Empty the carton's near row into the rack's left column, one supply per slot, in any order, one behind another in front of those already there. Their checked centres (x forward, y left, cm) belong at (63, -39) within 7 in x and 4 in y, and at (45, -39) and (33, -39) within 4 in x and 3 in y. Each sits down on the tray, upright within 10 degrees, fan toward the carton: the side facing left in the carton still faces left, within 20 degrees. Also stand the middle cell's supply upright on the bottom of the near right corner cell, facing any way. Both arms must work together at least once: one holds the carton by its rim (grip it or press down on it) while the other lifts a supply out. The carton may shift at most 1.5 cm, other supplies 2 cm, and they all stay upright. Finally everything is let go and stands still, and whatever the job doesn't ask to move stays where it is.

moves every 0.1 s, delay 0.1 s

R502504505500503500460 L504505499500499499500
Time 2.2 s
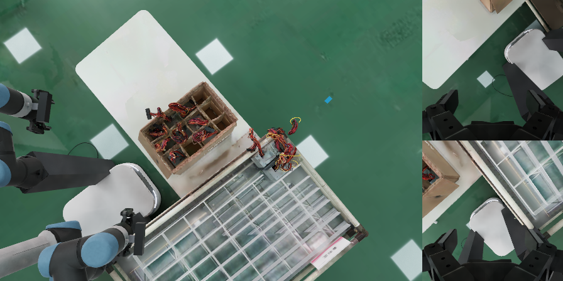C584 R433751198500600498496498400085 L359750297499600500493500400085

R504508510500507500460 L509510498500497499500
R508520524500515500461 L521523495501493497500
R511529534500522500476 L529533493501490496500
R515541549500530500490 L541548490502486494500
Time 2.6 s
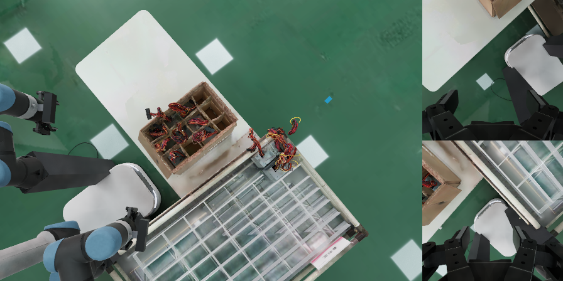C584 R436755203501600498484498401050 L364754297502600501498501400085

R518546556500535501500 L547555489502484493500
R519551561500538501500 L551561488503482492500
R519551560501539501500 L551560488503482492500
R519550560501539500500 L551561488502482493500
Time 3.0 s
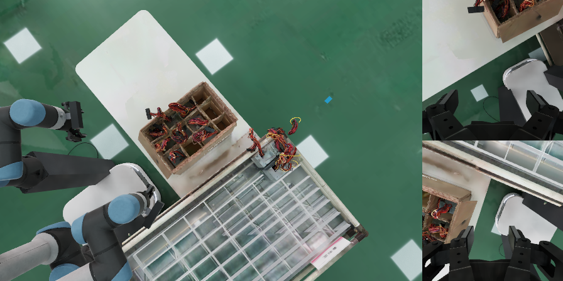C584 R443771223500600498443498418045 L381773293512599506519503402085

R520550561500539500500 L551561488502483493500
R520549561500538500500 L550561488502483493500
R520549561500538500500 L550561488503482492500
R518551557500536500500 L549561489503482493500
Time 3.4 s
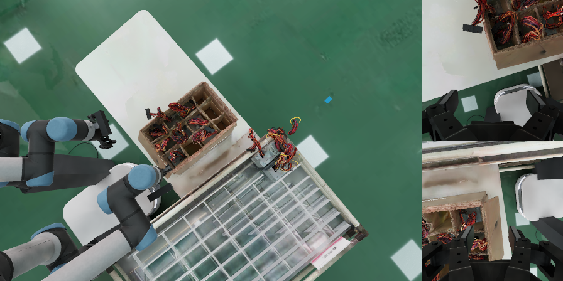C584 R451789245500600499411499454045 L401794288521597512540502409085

R517553554500534500500 L547561490503483493500
R512554538500525500500 L540560495502487495500
R508553525500516500500 L534558499501490496500
R502541510500507501500 L525554504501494498500
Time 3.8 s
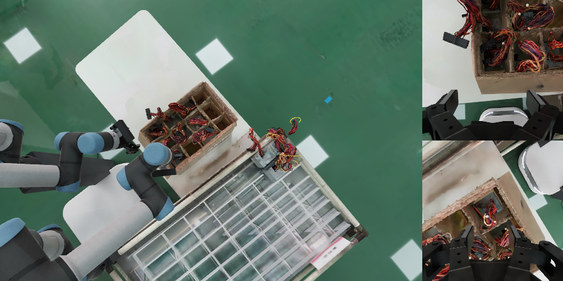C584 R457807263500600500400500491045 L418815285526595519558501418085

R499530505 L520551505501496499500
R498513501 L511537506
R498507499 L507526505
R498502499 L501512503
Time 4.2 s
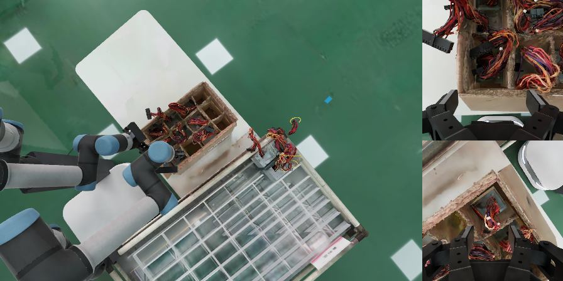C584 R458816265500600500400500496045 L425830286527594521561500421085

R497503499 L500507502
R498502499 L498502501
R498502499 L498501501
R498502499 L498501500
R498502499 L498502500
R498502499 L498502500
R498502499 L498501500
R498502499 L498501500
R499501499 L498501500
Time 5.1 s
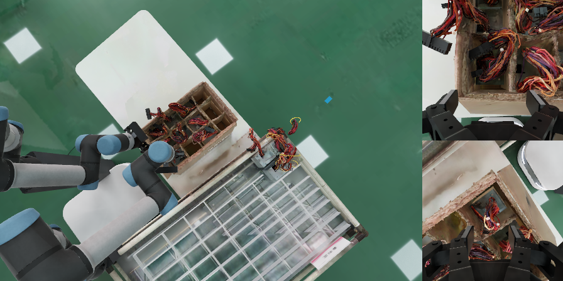C584 R458817265499600500400499496045 L426833287527594521561500421085

L498501500
L498501500
hold
R500507500 L499504500
R500514500 L500507499
R500527500 L500511499
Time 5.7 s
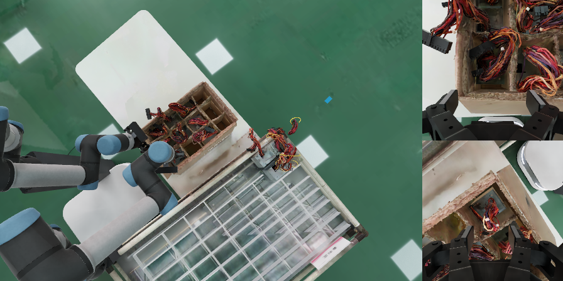C584 R458817265499600500400499496045 L425833287527594521561500421085

R501534500 L501512498
R500536500 L501510499
R500532500 L501507499
R500523500 L500505500
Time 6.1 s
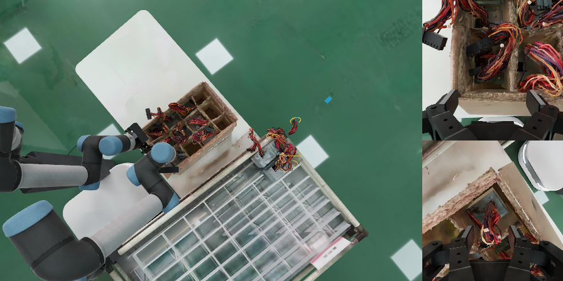C584 R458828265499600500400499496045 L425837287527594521561500421085

R500518500 L500506500
R500508500 L500506500
R500504500 L500506500
L500505500
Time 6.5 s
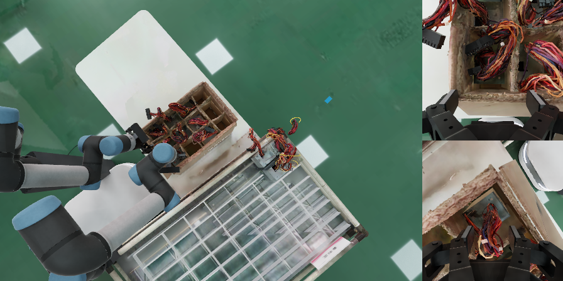C584 R458835265499600500400499496045 L425839287527594521561500421085

L500506500
L500505500
L499504500
L499502500
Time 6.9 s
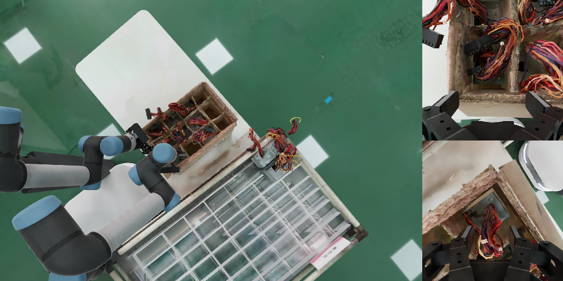C584 R458835265499600500400499496045 L426840287527594521561500421085

L499502500
L499502500
L499502500
L499502500
L499502500
L499502500
L499502500
L499502500
L499502500
L499502500
R500500500500499500460 L499502500
R500500500500499500460 L499502500
R500500500500499500460 L499502500
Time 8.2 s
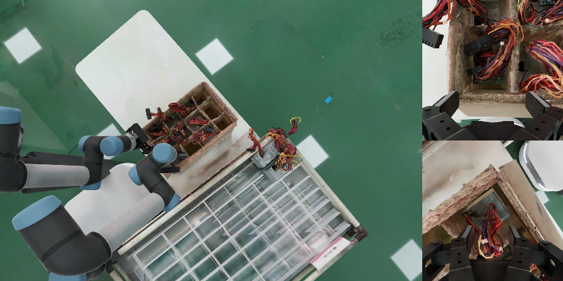C584 R458835265499600500400499495037 L426840287527594521561500421085

R500499500500500500471 L499502500
R500499500500500500480 L499502500
R500498500500500500480 L499502500
R500493499500500500480 L499502500
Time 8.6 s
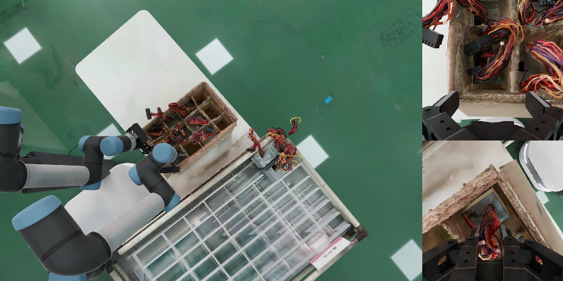C584 R458835265499600500400499495020 L426840287527594521561500421085

R499488499 L499502500
R499475499 L499502500
R499464499 L499502500
R500447500 L499502500
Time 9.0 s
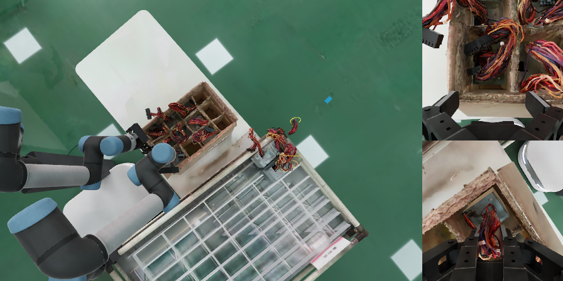C584 R457831264499600500400499495020 L426840287527594521561500421085

R501436500 L499502500
R501425501 L499502500
R501421501 L499502500
R501419501 L499502500
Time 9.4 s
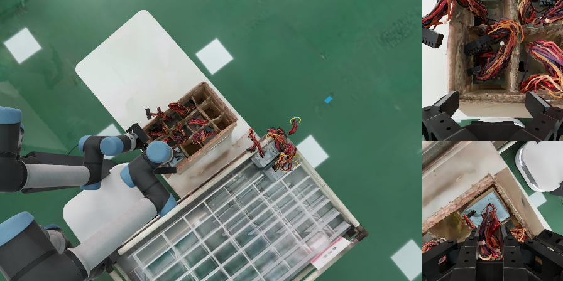C584 R457809264498600499400498495020 L426840287527594521561500421085

R501419501 L499502500
R502419501 L499502500
R503419501 L499502500
R520428494 L499502500
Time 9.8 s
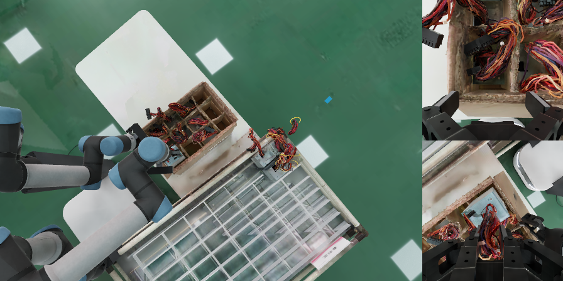C584 R457781264498600499400498495020 L426840287527594521561500421085

R537437488 L499502500
R560464479500501499490 L499502500
R570485476 L499502500
R578502472500502499490 L499502500
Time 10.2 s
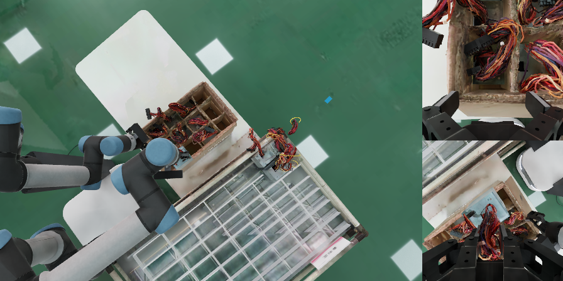C584 R471763259499600500400499495020 L426840287527594521561500421085

R578503472 L499502500
R578504472 L499502500
R577505473 L499502500
R578505473500501500490 L499502500
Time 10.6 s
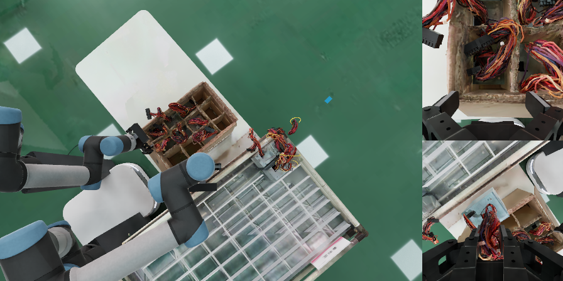C584 R499765249499600500400499497020 L426840287527594521561500421085

R578505472 L499502500
R576510473 L499502500
R572516474500501500490 L499502500
R558531479 L499502500
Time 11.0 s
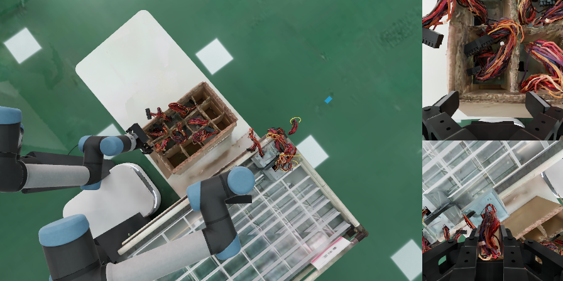C584 R527768240499600500400499498020 L426840287527594521561500421085

R545542483 L499502500
R525546490 L499502500
R515541495 L499502500
R505528498 L499502500
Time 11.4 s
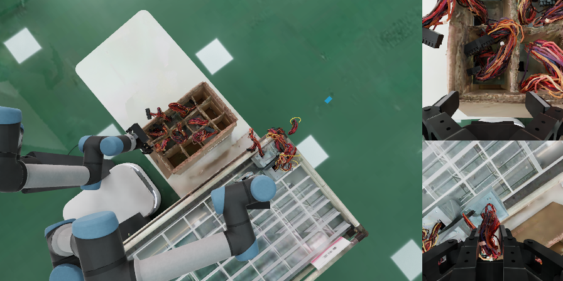C584 R541783234499600500400499498020 L426840287527594521561500421085

R503519499 L499502500
R501507498 L499502500
R501503499 L499502500
L499502500
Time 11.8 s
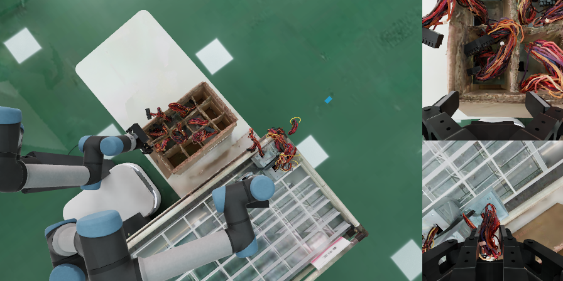C584 R542789234499600500400499498020 L426840287527594521561500421085

L499502500
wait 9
R500503500501500500490
R500507499502500500490
R500513499503499501490
R500516500503498502490
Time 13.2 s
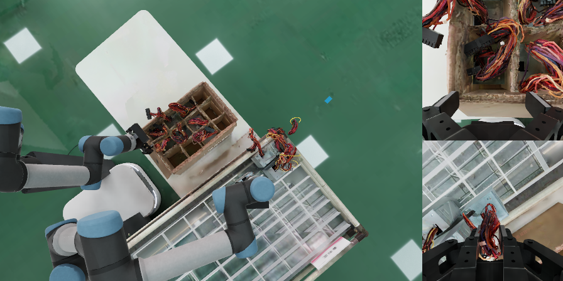C584 R542791234499600501400499498020 L426840287527594521561500421085

R499522500502499502490
R499527500
R499530500
R499528500
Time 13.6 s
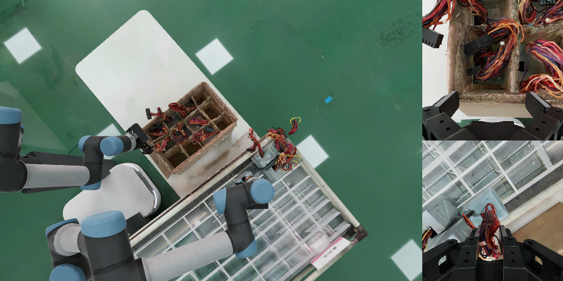C584 R543797234498600504400498497020 L426840287527594521561500421085

R499523500
R498517500
R499510500
R498506500
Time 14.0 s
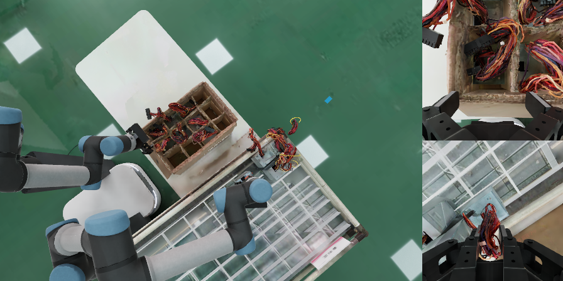C584 R543805234498600504400498497020 L426840287527594521561500421085

R499504501
R499504501
R499504501
R498503501
R498503501
R499502500
hold
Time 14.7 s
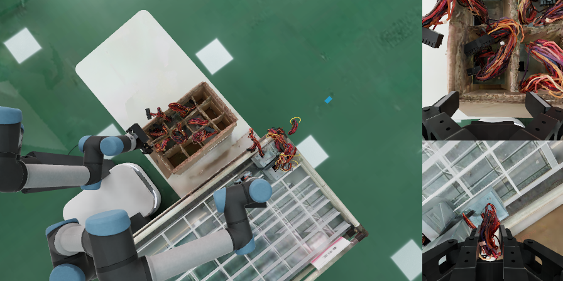C584 R543806234497600504400497497020 L426840287527594521561500421085

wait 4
R499501501500500500514 L498496499
R499501501500500500514 L496490498
R499501501500500500514 L491474495
R499500500500499500507 L487462493
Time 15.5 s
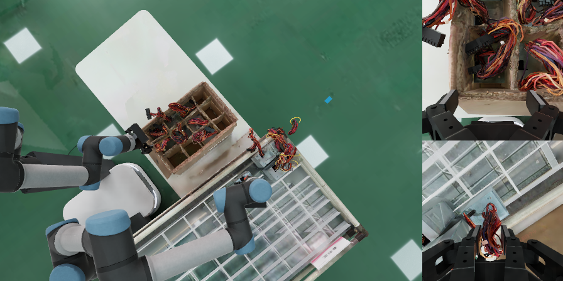C584 R542806234497600504400497497030 L425838286526594521561501421085

R499493500 L473453501
R499486500 L462453511
R498469501 L449460527
R497456502 L444467535
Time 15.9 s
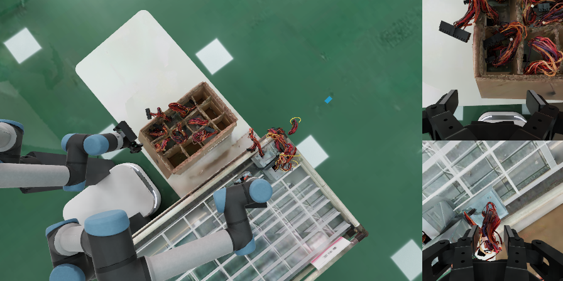C584 R542804234497600504400497497033 L416824287526594521561501421085

R475462513500502500500 L439473541
R453478524500504500500 L438473540
R433501534499505499500 L439473540
R432510535499505499500 L440473540
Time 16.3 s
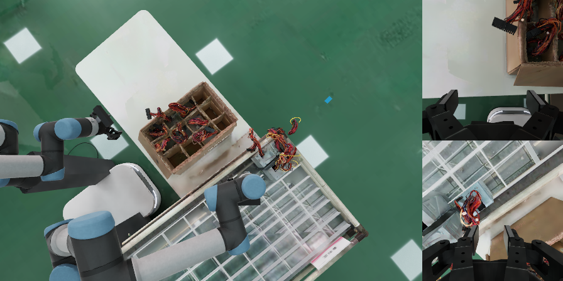C584 R532793239497600503400497500033 L392812302526594521561501421085

R429518535499505499500 L447477535
R429518535500505500500 L454480530
R429518535499505500500 L470487520
R429519535499505500500 L479490514
